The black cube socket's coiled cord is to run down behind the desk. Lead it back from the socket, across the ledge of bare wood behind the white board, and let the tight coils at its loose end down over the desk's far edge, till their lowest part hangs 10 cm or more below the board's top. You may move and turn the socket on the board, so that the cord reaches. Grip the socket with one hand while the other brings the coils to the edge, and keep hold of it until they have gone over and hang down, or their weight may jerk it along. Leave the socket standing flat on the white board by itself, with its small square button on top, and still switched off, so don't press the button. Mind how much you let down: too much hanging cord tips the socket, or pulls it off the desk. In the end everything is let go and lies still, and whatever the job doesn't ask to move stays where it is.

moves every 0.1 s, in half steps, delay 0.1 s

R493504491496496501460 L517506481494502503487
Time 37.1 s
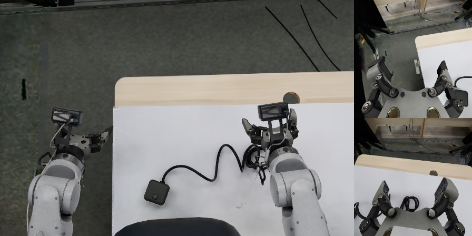C577 R558796323487555582599500515121e580760193 L440797318514558580599496485121e428758188

R485506482492492501460 L534514460486504504487
R483508478490488502460 L549516450483506505492
R482508474488488502462 L549516448483506505500
R484508476488490502474 L547514452484506502500
R482508476490488502487 L547514450484506504500
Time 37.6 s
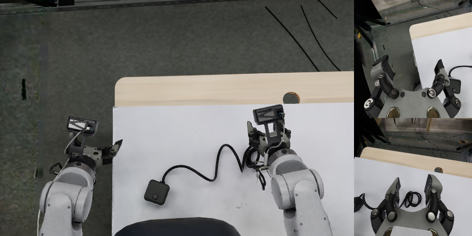C577 R554797318480561576597503523060e582760193 L449801308514569571598499482108e430758185

R482508474488488502500 L549514448484506504500
R482508476488488502500 L547514452484506502500
R480508477490488503500 L545514453483506505500
R480508475488488502500 L549514450483506505500
R482508476488488502500 L549512452484506502500
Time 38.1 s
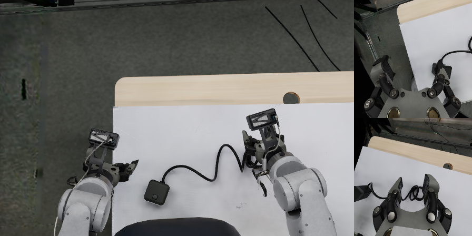C577 R549800312471568567594508533053e584759193 L460805295514580559597500477108e433757181

R480506477490488502500 L547514450484506504500
R480506477490488502500 L549516448484506504500
R480506477490488503500 L549514450484506502500
R481506479488488502500 L547514450484506504500
R483506478488488502500 L545512453484506504500
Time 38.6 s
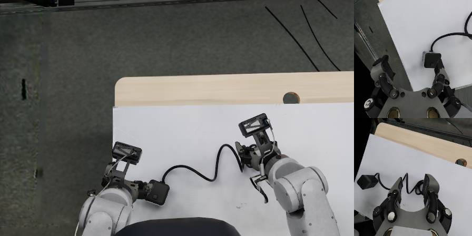C577 R544802305463574556590514541053e586758194 L471809282512588546596501472108e437756179

R483504482492488501500 L544512457484506502500
R492506487494494501500 L528510471490504502500
R490504489494494501500 L523508478492502501500
R490504489494494501500 L521508477492502503500
R493502493496494501500 L523508478492502503500e525496492
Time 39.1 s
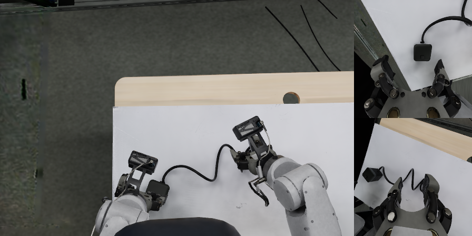C577 R541803301458577547586519547053e587758195 L478812274511593536595501469108e441756179

R495502493 L517506481494502501500e527496492
R495502495498498500500 L516506483494502499500
R495502495496496501500 L512506484
R495502495e502500502 L509504491e494502503
R498500498 L509504491496500501500
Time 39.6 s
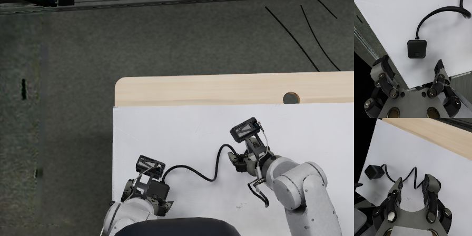C577 R539804299456578544585521549053e587758196 L482813270511594532595500467108e444756178

R495502497 L507504491
R497502496e502500500 L507502495e493502507
R497502494498498500500 L509502493496502501500
R497502494 L505504493
L504502497
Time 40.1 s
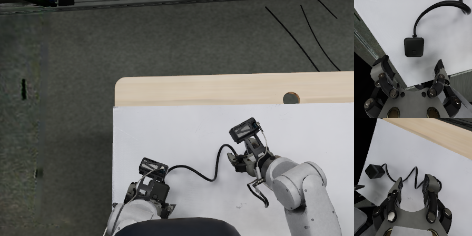C577 R539804299455579543584521549053e588758196 L483813268510595530594500467108e443756179

hold
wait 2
R500514500500498500493 L503518506500500500491
R500528500500498500493 L506536511500500500492
R500536500 L504546514500500502495
R500532502 L502542516
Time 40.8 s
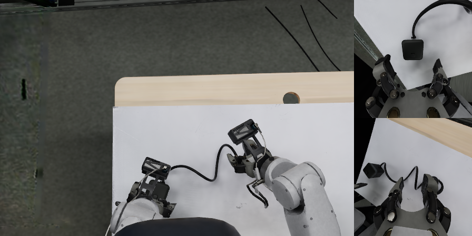C577 R538808299455579542584521551047e588758196 L484818269510595529594500466101e443757180

R498528500 L502536514
R498520502 L502524510
R498516500 L501520508
R498514502 L501518508
R500512502 L501516506
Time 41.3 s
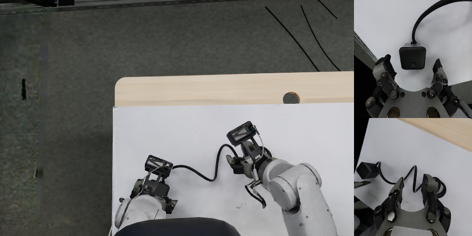C577 R538813299455579542584521550046e587758196 L485826272510595530594501466100e444757183

R500512500500498500500 L501514506
R498510502 L501514506
R500512502 L499514508
R500510502 L499512506
R498506500 L499506504
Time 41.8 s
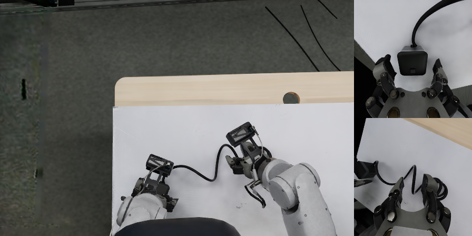C577 R538816299454579541583521551046e587758197 L486830273510595529594501466100e444758185

hold
hold
hold
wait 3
R500500500500500500460 L500500500500498500460
R500500500500500500460 L500500500500498500460
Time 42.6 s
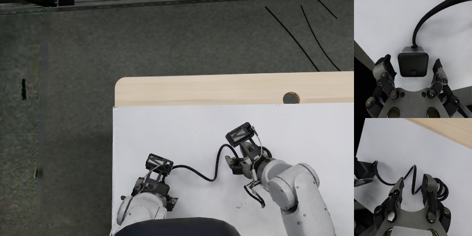C577 R538817299454579541583521551040e586759197 L486830273510595530594501467094e445758185

R500500500500500500467 L500500500500500500460
R500500500500500500486 L500500500500500500460
R500500500500500500494 L500500500500500500460
R500500500500500500494 L500500500500500500460
R500500500500500500494 L500500500500500500460
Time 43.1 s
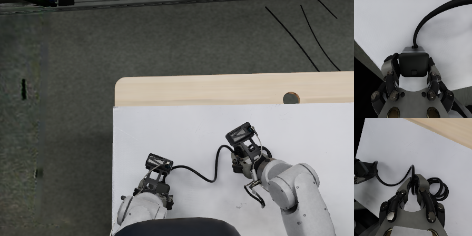C577 R538817299454579541583521551007e586759197 L486830273510595530594501467069e445758185

hold
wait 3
R497472509502504500494
R494444515504508497494
R488414526508510497494
R487398532508512497494
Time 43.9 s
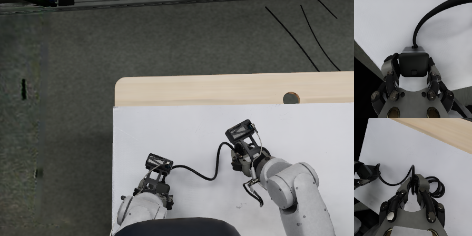C577 R537810300457579544586520548007e586759197 L486830273510595530594501467069e445758185

R485398533510510497494
R486406530510510497494
R491446518506506497494
R493480509
hold
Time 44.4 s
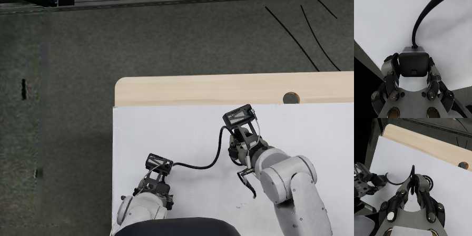C577 R535791306464578551590514542007e583760203 L486830273510595530594501467069e445758185

hold
R501498530505498495494 L499500520500502500490
R499496561510496488494 L498502543
R499494545509496493494 L497502533
R497496547509496493494 L495502533
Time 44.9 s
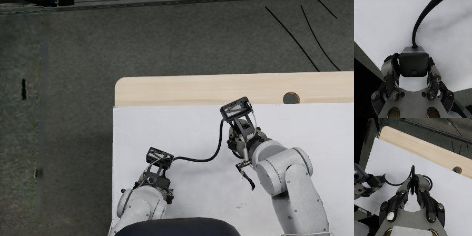C577 R535791313467578553590508544007e582760208 L486830278510595530594501466069e446759190

R501502562510498488494 L497502545
R499498575514498486494 L495502557
R497496547509498491494 L496502537
R497498547509496491494 L501500536
R502500564512496488494 L507502547e498500553
